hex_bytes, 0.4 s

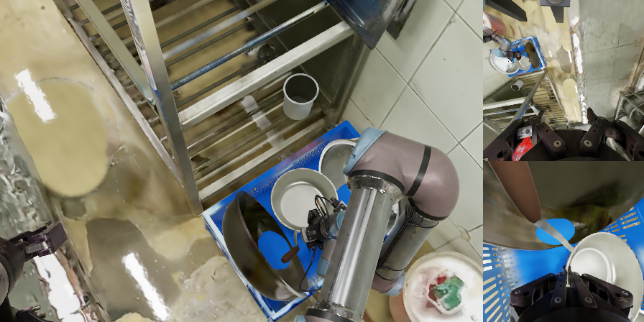R 222 1588 371, -23 96 17, -27 -23 94, 4. L -318 698 152, -16 87 47, -95 0 -33, 87. Camera 1682, 0 93 36, 100 0 0

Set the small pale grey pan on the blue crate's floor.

7F37F98347FE80D801FFA800800800800800800010
